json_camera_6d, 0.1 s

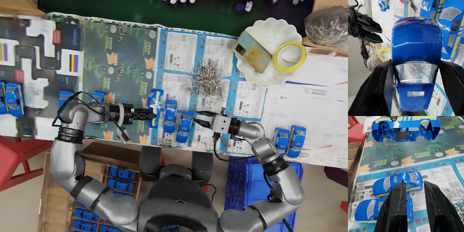R 75 1 681, -90 -26 35, 25 -97 -8, 19. L -76 -5 683, 88 3 47, -46 -14 88, 48. Camera 804, 0 18 -98
{"right": {"position": [0.075, 0.001, 0.681], "rotation": [-0.358, -0.013, -0.934, 0.249, -0.965, -0.082], "gripper": 0.019}, "left": {"position": [-0.076, -0.005, 0.683], "rotation": [-0.090, 0.990, 0.110, -0.461, -0.139, 0.877], "gripper": 0.048}}

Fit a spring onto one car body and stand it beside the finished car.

{"right": {"position": [0.083, -0.003, 0.686], "rotation": [-0.427, -0.083, -0.900, 0.301, -0.952, -0.055], "gripper": 0.019}, "left": {"position": [-0.088, -0.003, 0.688], "rotation": [-0.091, 0.989, 0.120, -0.543, -0.150, 0.826], "gripper": 0.003}}
